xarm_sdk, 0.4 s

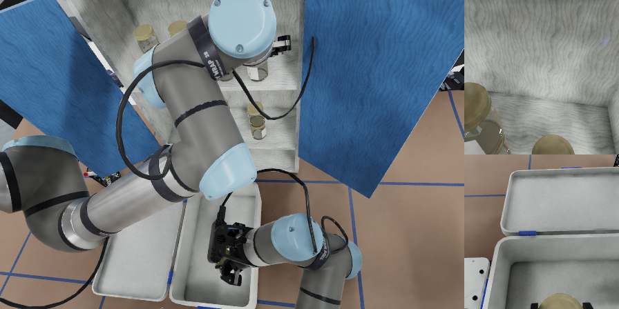R 281 -27 201, 0 62 -79, 100 0 0, 47. L 657 -127 519, 70 6 -71, 8 -100 0, 72. Camera 149 -198 923, 51 20 -84, 10 -98 -18
right.set_servo_cartesian([281.3, -26.5, 201.0, 179.8, -38.0, 90.1])
right.set_gripper_position(461)
left.set_servo_cartesian([656.7, -126.5, 518.7, 179.8, -45.0, 5.0])
left.set_gripper_position(697)

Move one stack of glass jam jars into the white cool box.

right.set_servo_cartesian([281.4, -26.6, 201.1, 179.8, -38.0, 90.1])
right.set_gripper_position(69)
left.set_servo_cartesian([674.9, -123.4, 506.2, 179.9, -44.6, 5.3])
left.set_gripper_position(312)
